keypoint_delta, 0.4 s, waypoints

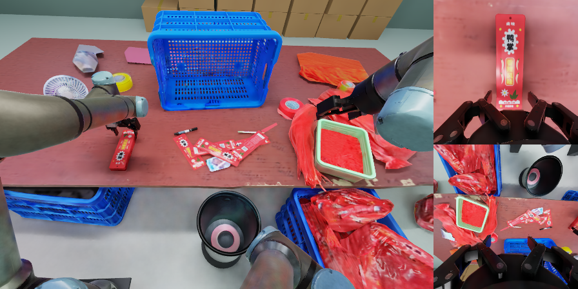R 331 342 408, -3 87 49, -100 0 -7, 88. L -415 729 675, -1 100 1, -100 -1 -3, 88. Camera 769, 3 76 65, 100 -4 0

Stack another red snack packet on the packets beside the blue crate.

L515477498500499499500500499
